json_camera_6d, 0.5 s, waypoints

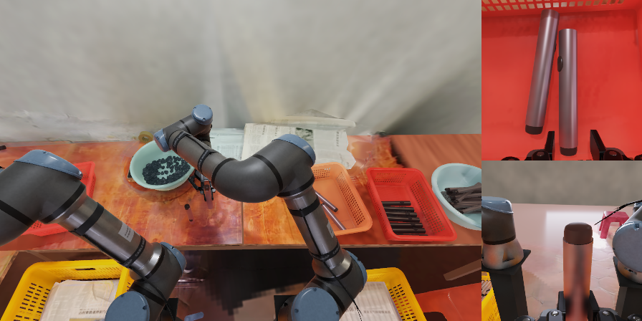R -117 135 881, 18 91 -37, -98 15 -12, 23. L -817 204 1013, 17 60 78, 18 76 -63, 37. Camera 964, 0 -64 -77
{"right": {"position": [-0.117, 0.135, 0.881], "rotation": [0.053, -0.382, -0.923, -0.982, 0.147, -0.118], "gripper": 0.023}, "left": {"position": [-0.817, 0.204, 1.013], "rotation": [0.969, -0.246, -0.024, 0.177, 0.760, -0.625], "gripper": 0.037}}

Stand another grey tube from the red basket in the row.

{"right": {"position": [-0.116, 0.160, 0.910], "rotation": [0.052, -0.380, -0.924, -0.982, 0.150, -0.117], "gripper": 0.000}, "left": {"position": [-0.812, 0.222, 1.036], "rotation": [0.969, -0.249, -0.015, 0.184, 0.756, -0.628], "gripper": 0.033}}
